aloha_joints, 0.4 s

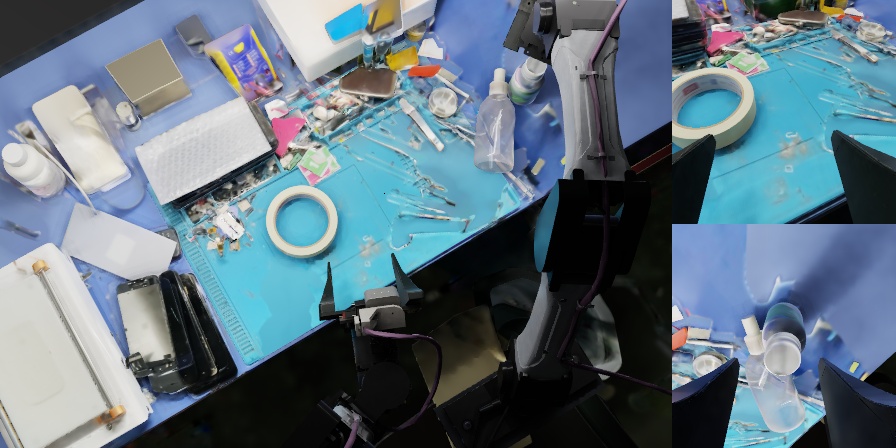R joints -32 119 107 -56 8 21, 384 -498 128, 24 -32 -92, -82 -58 -1, 59. L joints -72 126 41 84 -49 0, 261 -137 65, 92 -39 -1, -39 -92 -1, 86. Camera 111 -7 1306, 17 -10 -98, -51 -86 0
[-1.250, 2.196, 0.711, 1.468, -0.851, -0.001, 0.99, -0.563, 2.083, 1.869, -0.974, 0.139, 0.362, 0.68]

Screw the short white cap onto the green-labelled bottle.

[-1.250, 2.196, 0.711, 1.468, -0.851, -0.001, 1.00, -0.565, 2.126, 1.845, -0.970, 0.131, 0.360, 0.68]
